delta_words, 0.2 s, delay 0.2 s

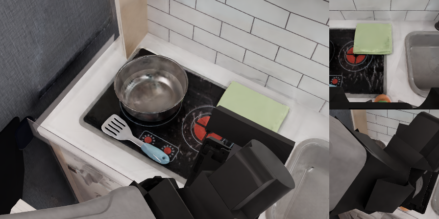R 81 564 197, 35 73 59, 86 0 -52, 46. Camera 610, 0 85 53, 100 0 0

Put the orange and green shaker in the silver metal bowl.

R left 4 down 8 near 2 tipnear 1 tipleft 1 close 9
